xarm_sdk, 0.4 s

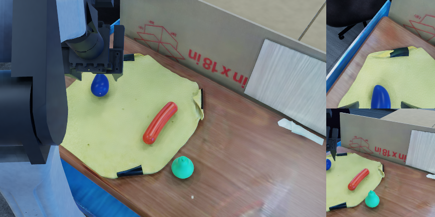R 304 246 50, 41 30 -86, 59 -81 0, 74. Camera 0 -162 591, 48 36 -80, 61 -80 0
arm.set_servo_cartesian([304.2, 246.1, 49.6, -179.9, -30.6, 36.2])
arm.set_gripper_position(850)

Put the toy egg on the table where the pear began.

arm.set_servo_cartesian([303.1, 241.5, 25.5, -179.9, -28.5, 35.9])
arm.set_gripper_position(743)
